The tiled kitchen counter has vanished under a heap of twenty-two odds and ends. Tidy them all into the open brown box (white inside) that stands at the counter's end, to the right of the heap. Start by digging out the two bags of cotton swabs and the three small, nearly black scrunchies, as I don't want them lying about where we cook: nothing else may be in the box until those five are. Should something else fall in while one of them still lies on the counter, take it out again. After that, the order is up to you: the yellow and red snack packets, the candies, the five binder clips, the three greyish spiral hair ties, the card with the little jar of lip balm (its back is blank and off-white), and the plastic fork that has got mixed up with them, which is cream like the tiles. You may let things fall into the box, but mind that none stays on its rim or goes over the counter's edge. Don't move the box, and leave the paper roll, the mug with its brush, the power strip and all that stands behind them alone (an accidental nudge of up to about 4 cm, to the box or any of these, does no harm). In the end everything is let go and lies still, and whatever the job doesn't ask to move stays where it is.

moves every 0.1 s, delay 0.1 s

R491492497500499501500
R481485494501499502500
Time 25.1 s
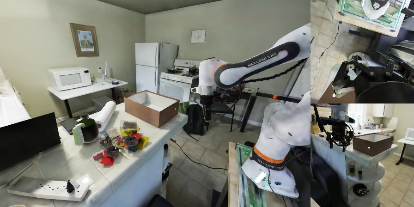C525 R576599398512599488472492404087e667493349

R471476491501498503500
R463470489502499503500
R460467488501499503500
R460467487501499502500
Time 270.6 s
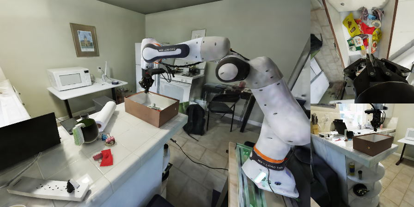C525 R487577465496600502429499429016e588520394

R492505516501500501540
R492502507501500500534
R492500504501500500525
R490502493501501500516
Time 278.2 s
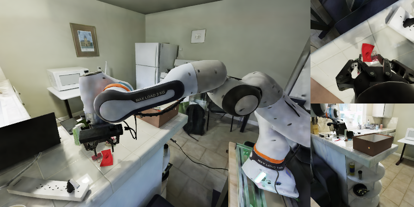C525 R447610351498600499408498462064e568538356

R510533497500501496500
R511536497500501496500
R511536497500501496500
R511537497500501496460
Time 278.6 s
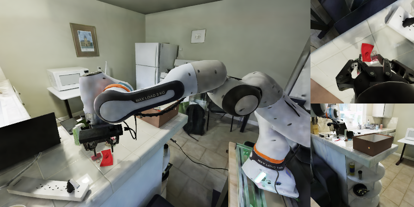C525 R446610351497600499408497462064e568538356

R512538498500501496460
R514538498500501495460
R518540500501501493460
R522541502501501491460
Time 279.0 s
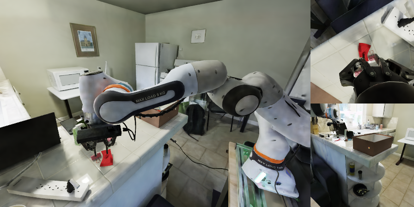C525 R443609350493600498408493462036e568538356

R525542503501501490469
R526543504501501489478
R526543504501501489488
R527544504501501489500
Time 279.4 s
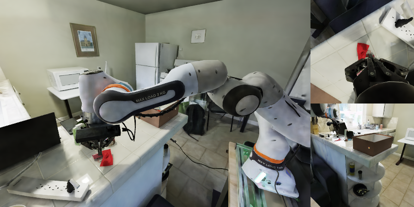C525 R442608349492600498408491462003e568538356

R526543504501501489500
R526543504501501489500
R526543504501501489500
R526533504501501489500
R526523504501501489500
R527511505501501489540
R526498504501501490540
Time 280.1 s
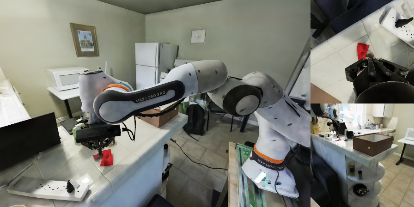C525 R443608349492600498408492462002e568538356

R524489504501501491540
R521479502501501493540
R518468502501501495540
R516460502501501497533
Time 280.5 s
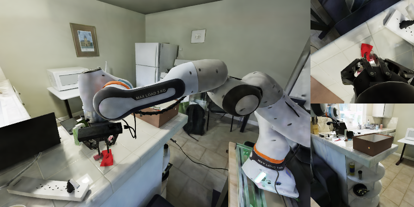C525 R447607350498600498408497462035e568537356

R516459502501500497523
R517461502501500497515
R516472502501500497506
R514483502501500497500
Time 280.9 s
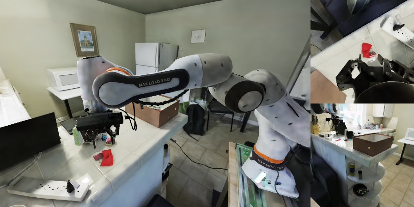C525 R448597350497600498408497462064e569534356

R512491502501500497500
R512496502501500497500
R512497502501500496500
R512497502501500496500
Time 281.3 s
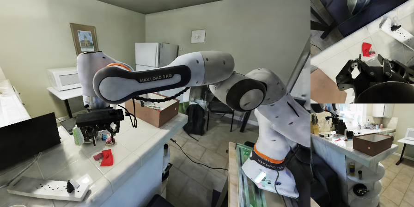C525 R449594350497600498408497462064e570533356

R510496502
R507495501
R504496501
R502498501
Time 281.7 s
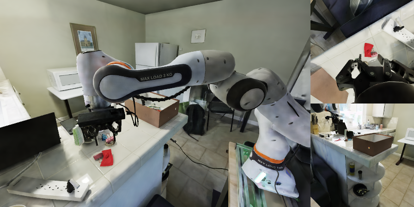C525 R451594350500600499408500462064e570533356

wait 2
R500502499
R500502499
R500502499
hold
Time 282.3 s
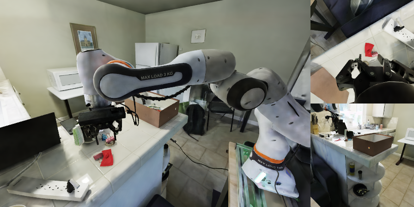C525 R452593351501600499407500462064e570532356

hold
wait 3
R497511496503501502500
R496522493506501504500
R494534491511501506500
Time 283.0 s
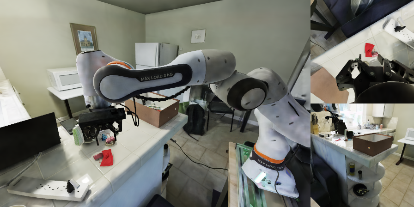C525 R451595350500600500407501462064e570532355

R495541490514501506500
R498530493511501505500
R500527497508501504500
R499523502505501503500
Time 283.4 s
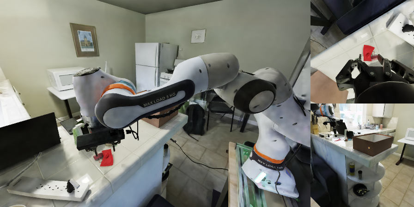C525 R450605347497599511407501462064e571531351

R498522505504501503500
R498520504502501503500
R497518502
R497515501
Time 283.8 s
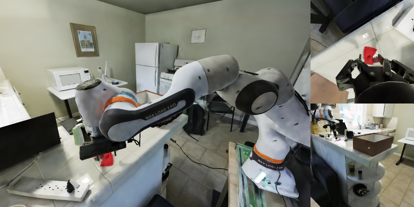C525 R450613348495599516407501463064e572531349

R497512500
R496508499
R495508499
R495508499
